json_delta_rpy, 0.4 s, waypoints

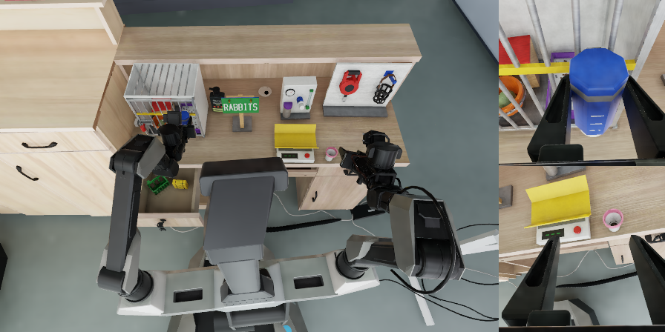R 285 -351 269, 84 0 -54, -16 -96 -25, 55. L 543 176 166, 97 -13 -22, -13 -99 0, 38. Camera -109 -16 997, 46 -3 -89, -10 -100 -2

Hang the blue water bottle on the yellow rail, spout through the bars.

{"right": {"position": {"x": 0.0, "y": 0.0, "z": -0.2}, "rotation": {"roll": 0.0, "pitch": -0.1, "yaw": 0.0}}, "left": {"position": {"x": 0.8, "y": -0.2, "z": -9.3}, "rotation": {"roll": -0.1, "pitch": -0.4, "yaw": 0.0}, "grip": 0.00}}
